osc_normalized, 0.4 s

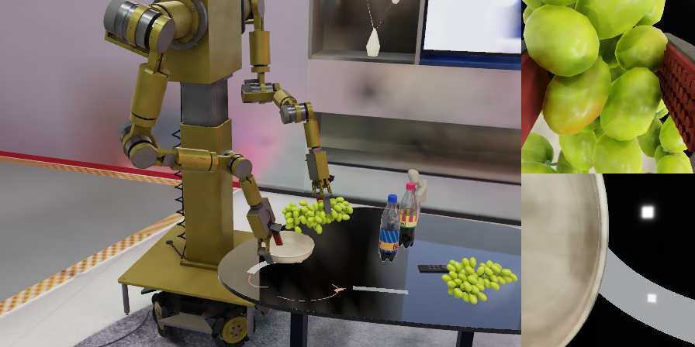R 286 -133 46, 23 28 -93, -7 -95 -30, 80. L 410 61 141, 25 -24 -94, 52 -78 34, 45. Base. Camera 734 -1735 934, -28 90 -34, 95 30 0

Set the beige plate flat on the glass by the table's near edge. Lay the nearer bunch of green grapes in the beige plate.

[0.011, -0.268, 0.414, -0.024, -0.186, 0.074, -1.00, -0.317, -0.360, -0.011, 0.064, -0.014, -0.344, 1.00, 0.002, 0.000, 0.002]
